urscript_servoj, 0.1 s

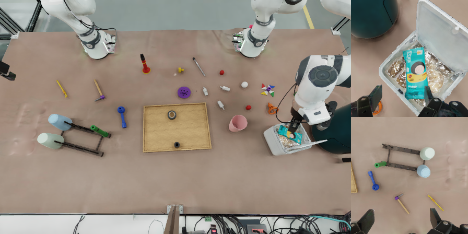R joints 2 1 -3 -82 0 80 3, 537 -529 501, -8 -1 -100, -4 -100 1, 85. L joints -7 10 5 -124 29 139 -81, 589 575 174, 13 32 -94, 85 -52 -6, 67. Camera 829 28 933, -34 -2 -94, 0 100 -2
servoj([0.0345, 0.0181, -0.0558, -1.4336, 0.0076, 1.3973, 0.0551]) # right
rq_move(0) # right
servoj([-0.1151, 0.1701, 0.0805, -2.1653, 0.5098, 2.4293, -1.4057]) # left
rq_move(53) # left

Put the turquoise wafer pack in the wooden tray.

servoj([-0.1361, 0.2386, 0.0974, -2.1184, 0.5652, 2.4578, -1.5418]) # left
rq_move(54) # left
